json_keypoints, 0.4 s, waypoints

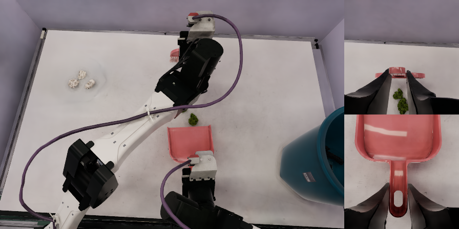R 197 -64 99, 75 6 -65, 9 -100 0, 25. L 568 -38 217, 97 5 -22, 6 -100 0, 21. Camera 147 2 763, 34 1 -94, 4 -100 1
{"right": {"points": [106.8, -71.5, 177.4, 195.3, -41.2, 98.8, 199.3, -86.3, 99.0]}, "left": {"points": [451.5, -44.2, 243.6, 569.4, -58.3, 216.9, 567.2, -17.4, 216.9]}}

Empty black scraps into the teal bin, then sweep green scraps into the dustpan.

{"right": {"points": [113.6, -67.3, 161.2, 202.6, -51.8, 81.6, 203.9, -71.8, 81.6]}, "left": {"points": [451.5, -44.2, 243.6, 568.8, -47.8, 216.9, 567.7, -27.9, 216.9]}}
